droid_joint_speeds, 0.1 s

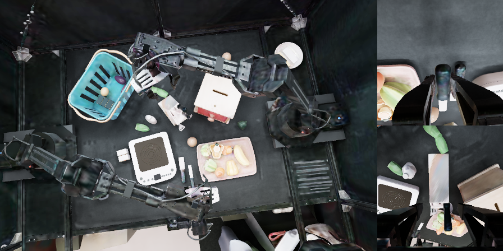R joints -19 39 -48 10 110 47, 126 1 192, -22 -14 -96, 48 -88 1, 55. L joints -24 54 -49 9 89 65, -201 -52 56, 18 1 -98, -4 100 1, 13. Camera -117 -45 898, 17 -2 -98, -12 -99 0

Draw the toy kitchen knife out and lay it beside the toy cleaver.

[0.00, 0.00, 0.00, 0.00, 0.00, 0.00, 0.00, 0.00, -0.04, 0.05, -0.02, -0.05, 0.00, 0.90]
